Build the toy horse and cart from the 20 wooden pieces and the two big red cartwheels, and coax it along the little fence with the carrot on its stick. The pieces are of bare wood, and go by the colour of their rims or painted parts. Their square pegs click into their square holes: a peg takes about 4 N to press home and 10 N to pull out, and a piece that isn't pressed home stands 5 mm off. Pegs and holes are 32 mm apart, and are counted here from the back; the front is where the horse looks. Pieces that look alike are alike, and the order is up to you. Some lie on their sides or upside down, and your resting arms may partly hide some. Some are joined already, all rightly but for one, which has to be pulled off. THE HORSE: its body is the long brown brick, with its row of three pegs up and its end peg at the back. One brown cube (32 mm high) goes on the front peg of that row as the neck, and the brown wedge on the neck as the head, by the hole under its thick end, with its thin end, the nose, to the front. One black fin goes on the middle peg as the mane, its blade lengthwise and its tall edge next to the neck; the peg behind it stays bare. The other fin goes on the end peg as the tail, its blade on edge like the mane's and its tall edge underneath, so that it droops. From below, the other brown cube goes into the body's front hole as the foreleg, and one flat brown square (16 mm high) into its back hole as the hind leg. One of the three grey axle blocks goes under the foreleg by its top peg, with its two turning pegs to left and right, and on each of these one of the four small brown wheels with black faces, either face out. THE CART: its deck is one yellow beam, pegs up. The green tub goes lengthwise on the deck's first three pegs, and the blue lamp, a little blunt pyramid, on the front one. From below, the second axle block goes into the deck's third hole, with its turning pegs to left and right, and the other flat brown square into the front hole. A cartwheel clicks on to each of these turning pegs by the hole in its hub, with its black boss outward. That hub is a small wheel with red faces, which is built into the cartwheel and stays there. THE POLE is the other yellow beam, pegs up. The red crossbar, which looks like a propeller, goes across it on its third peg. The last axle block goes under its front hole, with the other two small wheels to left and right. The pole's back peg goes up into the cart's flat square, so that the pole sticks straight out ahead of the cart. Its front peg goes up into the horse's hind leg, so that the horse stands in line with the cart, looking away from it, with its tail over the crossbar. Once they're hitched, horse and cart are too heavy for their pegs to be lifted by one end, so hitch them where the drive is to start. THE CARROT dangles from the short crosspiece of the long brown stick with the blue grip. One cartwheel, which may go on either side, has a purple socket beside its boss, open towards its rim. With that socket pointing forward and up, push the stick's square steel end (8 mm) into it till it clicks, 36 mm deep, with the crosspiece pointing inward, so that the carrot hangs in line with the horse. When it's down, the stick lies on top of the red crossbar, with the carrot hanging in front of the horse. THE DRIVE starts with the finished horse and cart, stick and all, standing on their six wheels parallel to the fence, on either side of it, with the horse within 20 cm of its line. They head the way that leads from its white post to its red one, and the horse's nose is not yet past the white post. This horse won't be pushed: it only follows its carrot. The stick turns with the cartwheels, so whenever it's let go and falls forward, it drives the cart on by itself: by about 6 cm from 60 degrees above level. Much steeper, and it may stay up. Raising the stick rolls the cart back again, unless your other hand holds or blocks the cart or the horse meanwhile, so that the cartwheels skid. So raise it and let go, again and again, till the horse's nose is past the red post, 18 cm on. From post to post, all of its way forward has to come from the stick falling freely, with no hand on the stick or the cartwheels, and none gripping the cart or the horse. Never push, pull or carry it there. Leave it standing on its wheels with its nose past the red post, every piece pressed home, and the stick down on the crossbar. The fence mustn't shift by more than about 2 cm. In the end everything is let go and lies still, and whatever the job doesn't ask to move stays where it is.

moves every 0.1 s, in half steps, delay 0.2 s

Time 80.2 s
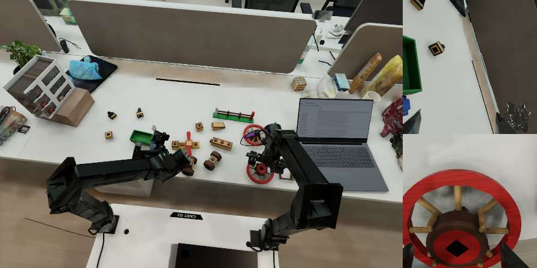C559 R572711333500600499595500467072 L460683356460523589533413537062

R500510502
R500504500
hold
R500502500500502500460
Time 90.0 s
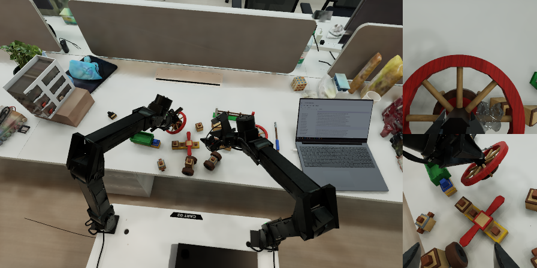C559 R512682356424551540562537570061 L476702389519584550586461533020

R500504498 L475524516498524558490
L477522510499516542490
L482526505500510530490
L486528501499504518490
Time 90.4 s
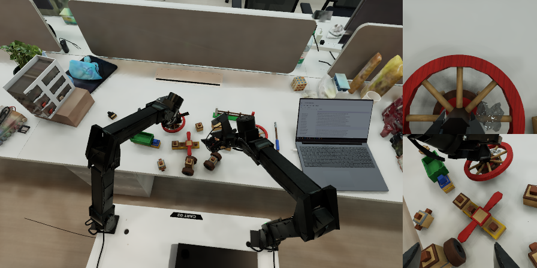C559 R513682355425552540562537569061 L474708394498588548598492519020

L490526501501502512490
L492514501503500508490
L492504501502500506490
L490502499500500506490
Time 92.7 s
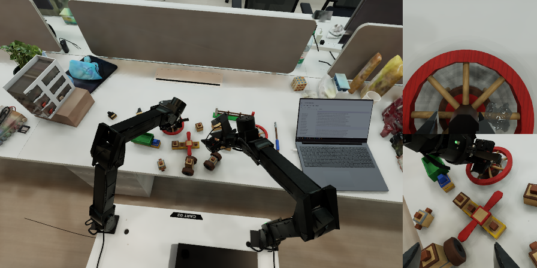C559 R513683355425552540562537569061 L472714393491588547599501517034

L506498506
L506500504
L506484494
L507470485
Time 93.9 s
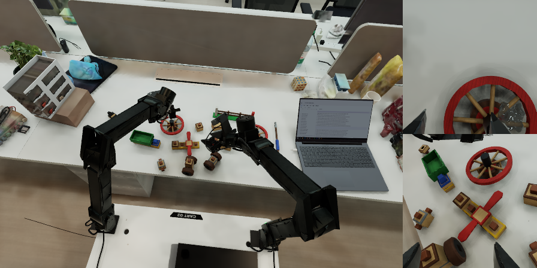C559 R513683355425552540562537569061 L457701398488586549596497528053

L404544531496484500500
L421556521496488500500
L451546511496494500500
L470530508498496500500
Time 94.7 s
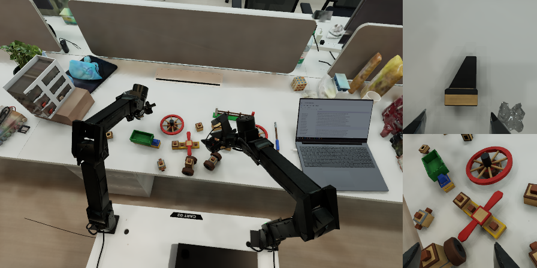C559 R513683355425552540562537569061 L432711405480587545590499543053

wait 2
L498514506
L497524512
L493532517
L491532521
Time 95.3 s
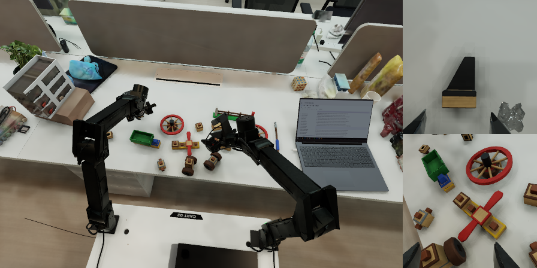C559 R513683355425552540562537569061 L432714406480587544591499542053

L493524519
L495516516
L497506512
L499504508
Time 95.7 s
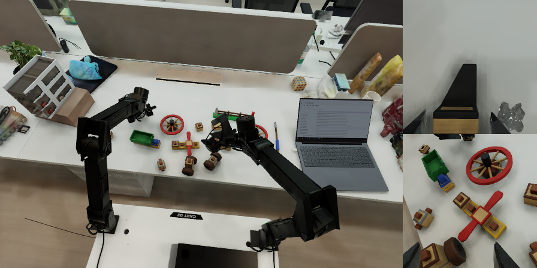C559 R513683355425552540562537569061 L431720409480588544591499543053

L500498504
L500496504
L500496502500502500460
L498496502500502500460
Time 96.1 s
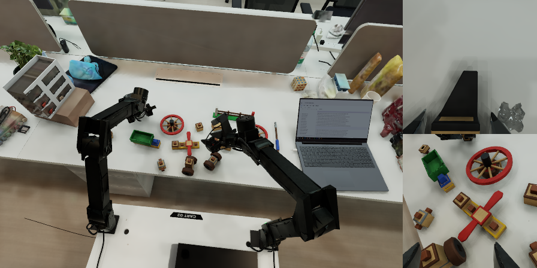C559 R513683355425552540562537569061 L431720409480587544591499542053

L498498500500500500462
L500498500500500500471
L500498500500500500471
L500498500500500500471
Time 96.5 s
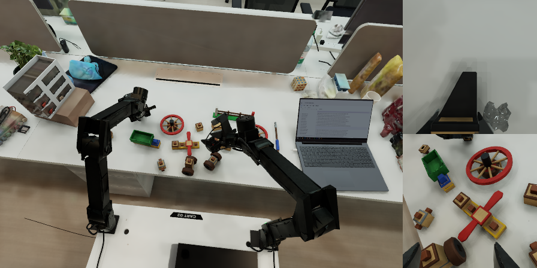C559 R513683355425552540562537569061 L430720410481587544591499542031

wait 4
L500488500
L500476500
L510466497504504500490
L518462497506506498490
L543456489514516495490
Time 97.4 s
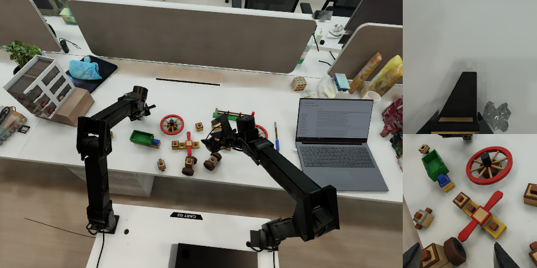C559 R513683355425552540562537569061 L431717410481587545591499541031

L563456482520524493490
L588444474529534490490
L602438469535538490490
L607440456539542487490
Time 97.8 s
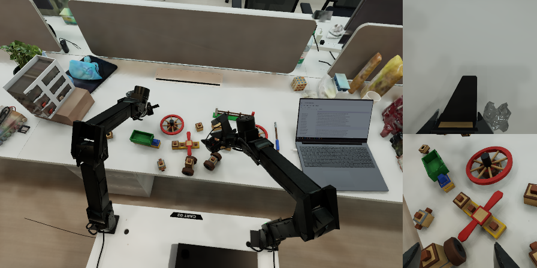C559 R513683355425552540562537569061 L444707404493581558596490525031

L605446447541544487490
R490500501494498502500 L598456435541544487490
R480500501488496503500 L595460427541544487490
R450500503470494508460 L586468416539544485490
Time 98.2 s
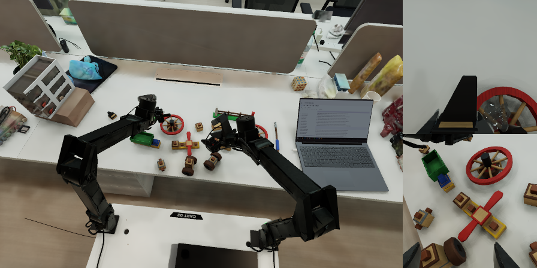C559 R512683355424553538561538569061 L463700391518565574598480494031

R428500503457492511460 L580474408539544485490
R418508496447490512473 L565482399539544485490
R415512492443492510492 L557484394539544485490
R433512491454494507500 L541486403535536488490
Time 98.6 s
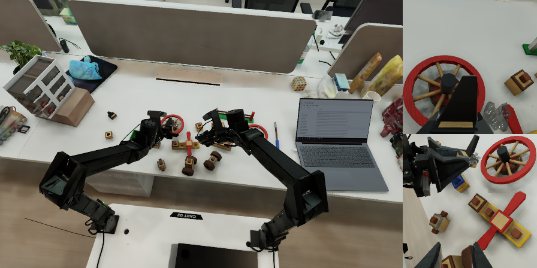C559 R500684357420556522555556562021 L474698374540549578592478466031

R451510489468496504500 L530486412531530488490
R470506496484500501500 L518488439523522490490
R476506498492500501500 L511488461516514493490
R488502501 L507488481510508495490
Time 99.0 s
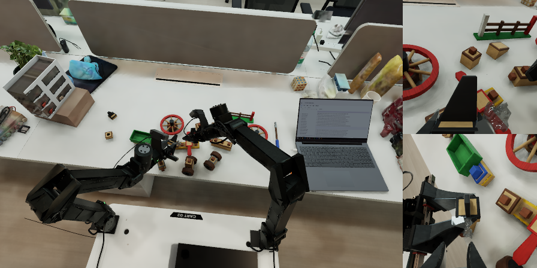C559 R489687355418557507552570549020 L480698357558533574581480445031

R496498502 L504492494506504498490
R498494504 L504494498
R498494504 L502496498
R498494504 L502496498
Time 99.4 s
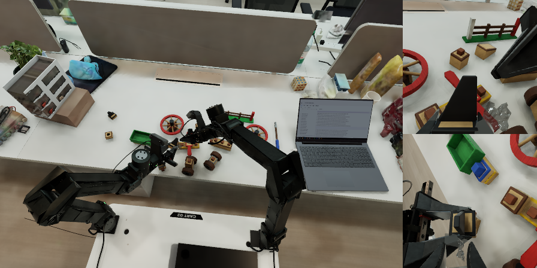C559 R488688355418557505552571548020 L480697355560529574580481442031

R498496504 L502496498
R500496502
hold
hold
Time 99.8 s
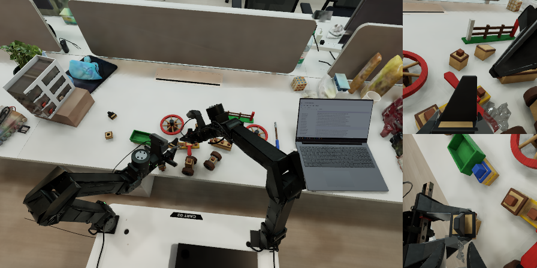C559 R488687355418556506552571548020 L481697355561529574579481442031

hold
R488506501506500498500
R476514500512498493500
R466522500512498493500
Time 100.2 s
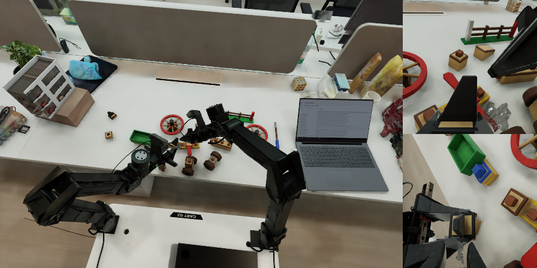C559 R486688355418557507552569550020 L481697355561528574579481442031

R466528502510498493500
R472524506506500496500
R478518506
R488512505
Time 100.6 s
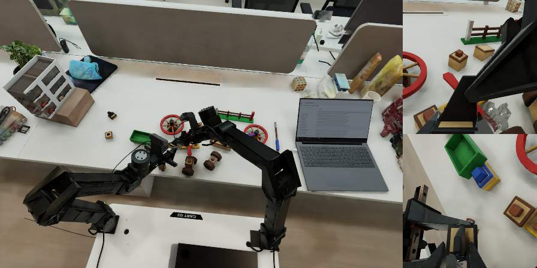C559 R481692355420559508554565554020 L481697355561528574579481442031

R492508503
R498502502
hold
R500502502500500500480
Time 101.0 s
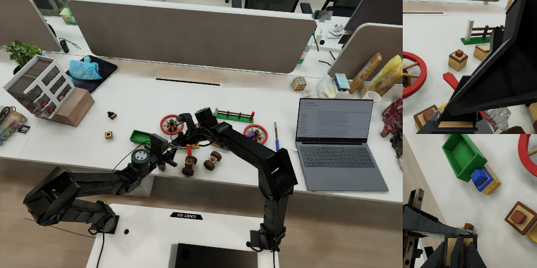C559 R479693355420559509554565554020 L481697355561528574579481442031

R502502500500500500480
R500502500500500500493
R500502498500500500495
R500500498500500500495
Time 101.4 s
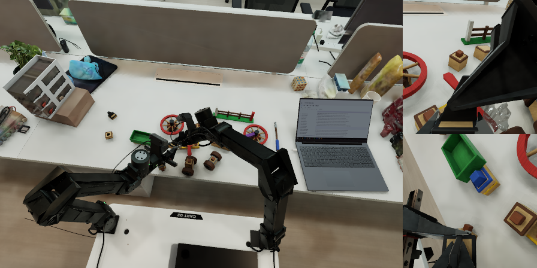C559 R479693356420560509555564554005 L481697355561528574579481442031

R500500498500500500495
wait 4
L502500500500500498514
L502500500500500498512
L502500500500500500509
hold
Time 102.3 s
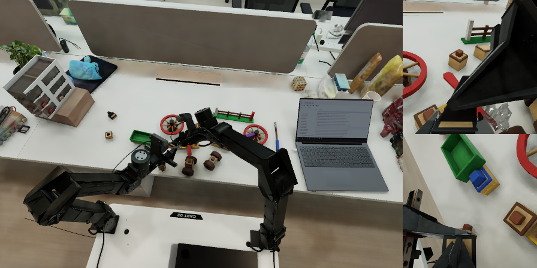C559 R479693356420560509555564554005 L481696355562528574579481441041

L498504500
hold
R510502505502498500495 L485496487
R523504510506496498495 L474490472
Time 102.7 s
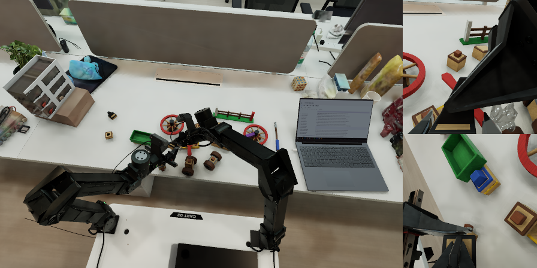C559 R479693356420560509554564554005 L481696354562528573579481441041

R550510521518490495495 L472490468
R570514529526486494495 L476496472
R597516533535482492495 L487502483
R611516532541478491495 L494506494
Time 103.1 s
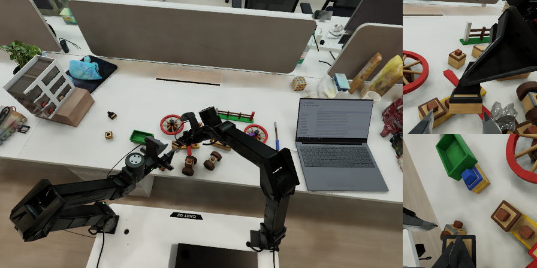C559 R490695360422561512553556563005 L477694349562527573578481441041

R618514528545476489495 L498506500
R620514522547474489495
R621512514547474489495
R621512508547472489495
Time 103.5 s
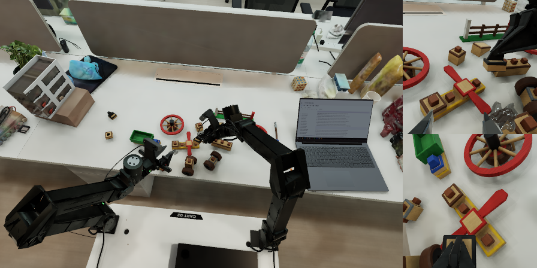C559 R510697366424562519549536580005 L476694348562528573578481441041

R608508501543474489495
R594506494539478489495
R561502490528482494495
R540500493520488497495
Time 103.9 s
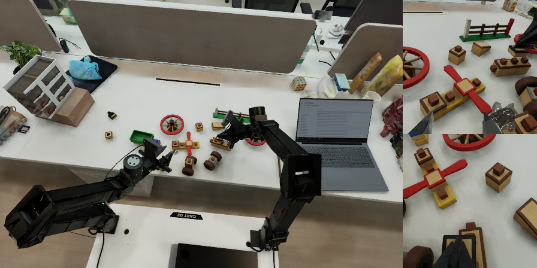C559 R533699367426562526539509591005 L476694348562528573578481441041

R511504491508490499495
R497508492502494502495
R491508493
R492508495
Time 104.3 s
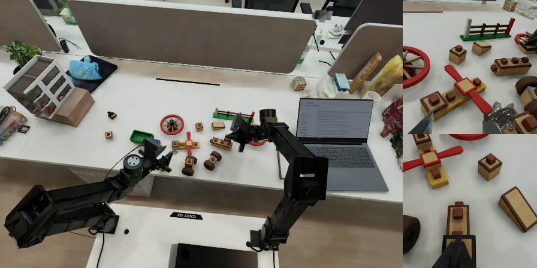C559 R537700366426561528535500594005 L476694348562528573579481441041

R494504496
R496502498
R496502498
R496502498
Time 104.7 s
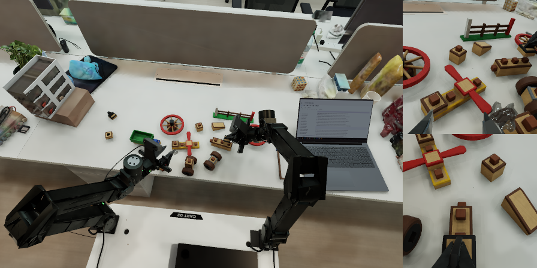C559 R537700366425561527534499594005 L476694348562528573579481441041

R498502498
hold
hold
hold
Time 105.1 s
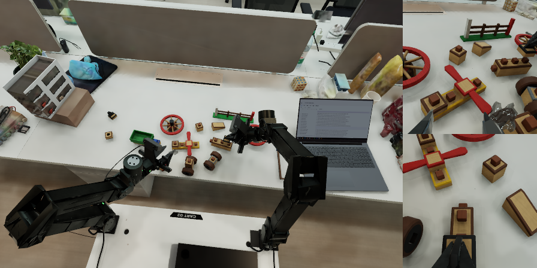C559 R537700366425560527534500594005 L476694348562528573579481441041

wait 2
R491504509
R479506517500504498495
R479506513
R489506509502502498495
R498510502
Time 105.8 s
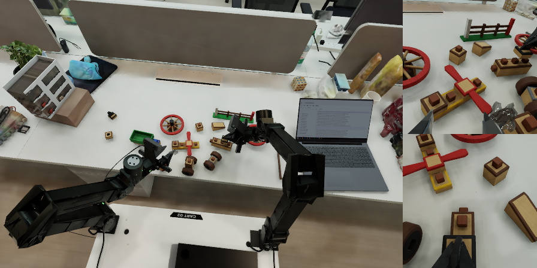C559 R533701367424560527534501594005 L476694348562528573579481441041

R498510500
R498506502
R500504502
R502504502
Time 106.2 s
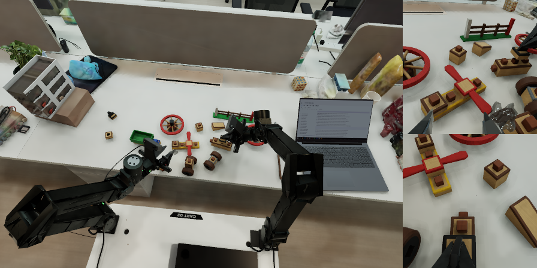C559 R532702367424560527533501594005 L476694348562528573579481441041

R502504502
R502504502
hold
hold
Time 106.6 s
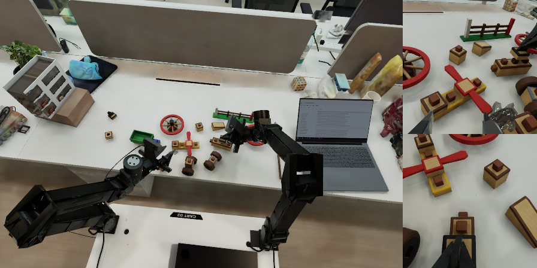C559 R533702367425560527534500594005 L476694348562528573579481441041

hold
hold
R500502500500498500495
R498504498
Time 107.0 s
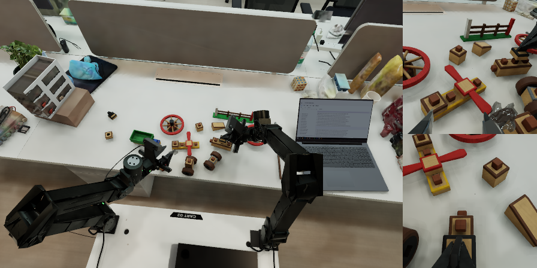C559 R533702367425560527534500594005 L476694348562528573579481441041

R498506498
R498508498
R500508500
R500506500
hold
R500504500
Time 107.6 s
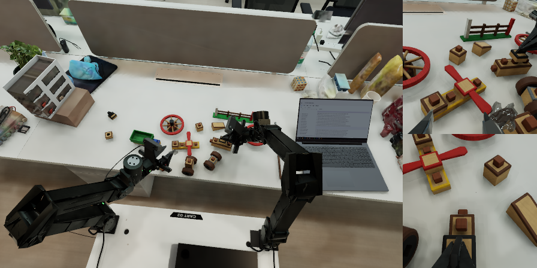C559 R533704367425561527534501594005 L476694348562528573579481441041

R500506500
R498508500
R498506500
R500506500
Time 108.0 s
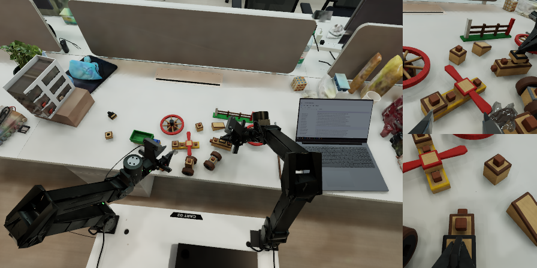C559 R532704367425561527534501594005 L476694348562528573579481441041

R500506500
R502506502
R500508500
R496508498
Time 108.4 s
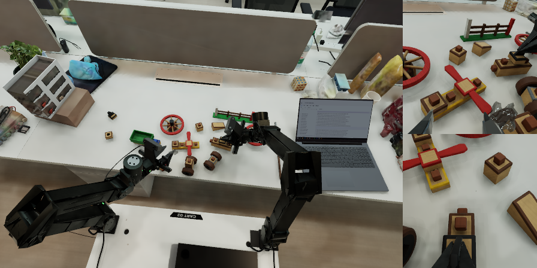C559 R532705367425561526534501594006 L476694348562528573579481441041

R504522494496500496495
R509536489491502491495
R515546485487504487495
R519552481483506483495
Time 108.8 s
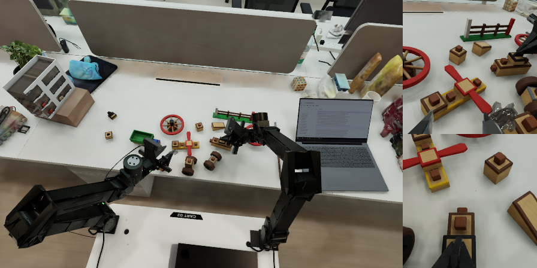C559 R532706367425560527533500594006 L476694348562528573579481441041

R517546481485506485495
R517544483485506485495
R517544483485506485495
R519544483485506485495
R517544483485506485495
R517544483485506485495
R517544483485506485495
R517544483485506485495
R519544483485506485495
R519544483485506485495
R508520493493502492495
R498494502502500502495
R498496502500500500515
R500500500500500500515
R500500500500500500511
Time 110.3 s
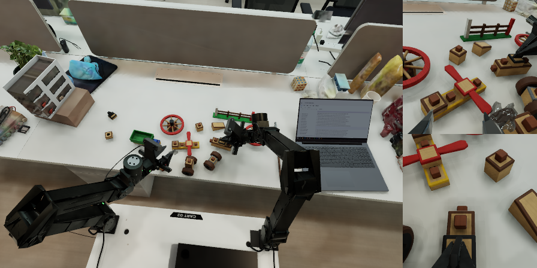C559 R532707367425560526533500594008 L476694348562528573579481441041

hold
hold
hold
hold
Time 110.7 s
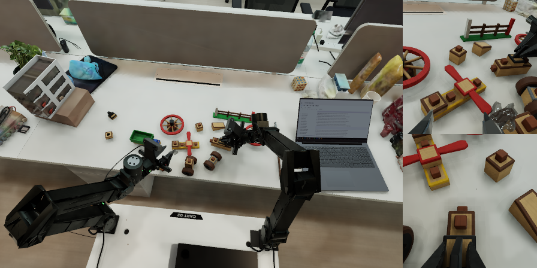C559 R532707367425560526533500594019 L476694348562528573579481441041

R514490495
R527478490
R532464492498500496500
R524452494497498492500
R506448502490500477534
R495450508483502463534
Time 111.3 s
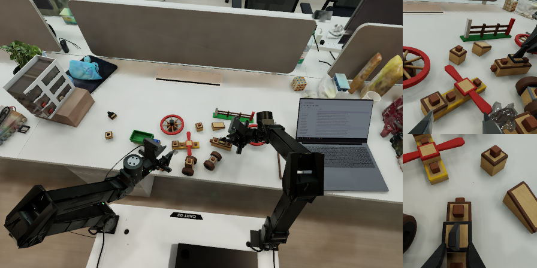C559 R537702367426563526534500594019 L476694348562528573579481441041

R488462501478502445520
R491480487469506436500
R500506478469504430500
R508524475471504432500
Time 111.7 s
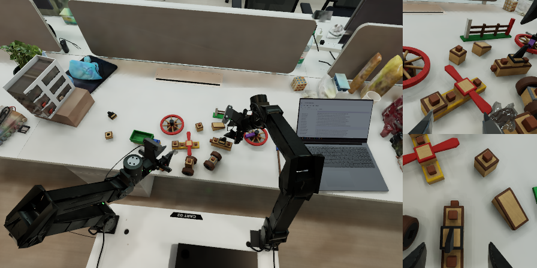C559 R534692370449584520534498594052 L476694348562528573579481441041

R514540477476502444500
R513542483483500457500
R509552491490500475500
R504560496495502488500
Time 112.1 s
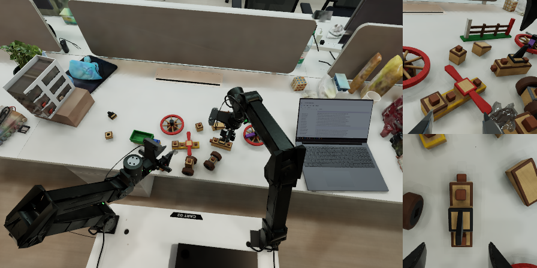C559 R534698367483598506533500595052 L476694348562528573579481441041

R500552500
R498542504
R498522504
R500508502
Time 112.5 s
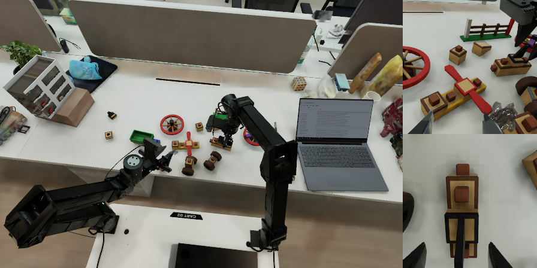C559 R534708366487599504533500594052 L476694348562528573579481441041

R502502498
R504502498
R504500498
hold
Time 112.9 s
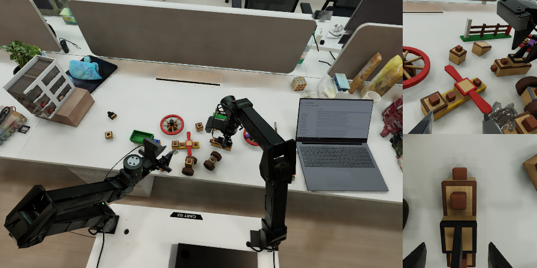C559 R534709367487599505533500594052 L476694348562528573579481441041

hold
hold
hold
hold
